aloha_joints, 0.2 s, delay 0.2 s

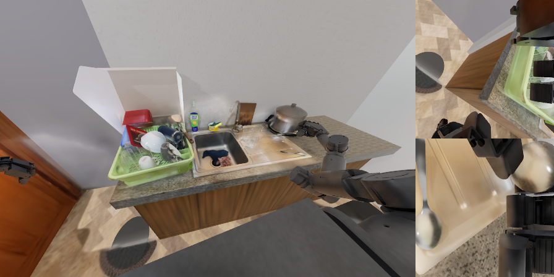R joints -59 67 -39 71 57 -29 125, 523 -860 126, 42 18 -89, -48 88 -5, 0, tips -61 -86 117, -60 -96 120, -31 -92 92, -6 -90 64. L joints -138 -5 -49 63 -1 82 94, 437 532 253, 3 -27 -96, 83 -53 18, 68, tips -58 74 135, -70 147 128, -49 176 130, -11 105 32. Torso joints 64. Base. Head -18 36. Camera 51 -15 600, 77 -25 -58, -31 -95 0
[-2.413, -0.093, -0.857, 1.094, -0.010, 1.425, 1.646, 0.52, -0.058, 0.074, 0.135, -0.070, 0.147, 0.128, -0.049, 0.176, 0.130, -0.011, 0.105, 0.032, -1.035, 1.174, -0.676, 1.235, 0.995, -0.513, 2.177, 0.00, -0.061, -0.086, 0.117, -0.060, -0.096, 0.120, -0.031, -0.092, 0.092, -0.006, -0.090, 0.064, 0.064, 0.000, 0.000, 0.000, -0.314, 0.626]

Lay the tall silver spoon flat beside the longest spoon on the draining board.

[-2.413, -0.093, -0.857, 1.094, -0.010, 1.425, 1.646, 0.53, -0.058, 0.074, 0.135, -0.070, 0.146, 0.128, -0.049, 0.176, 0.130, -0.011, 0.105, 0.032, -1.066, 1.188, -0.608, 1.188, 1.003, -0.442, 2.191, 0.00, -0.061, -0.085, 0.117, -0.060, -0.095, 0.120, -0.031, -0.092, 0.092, -0.006, -0.090, 0.064, 0.064, 0.000, 0.000, -0.002, -0.314, 0.626]
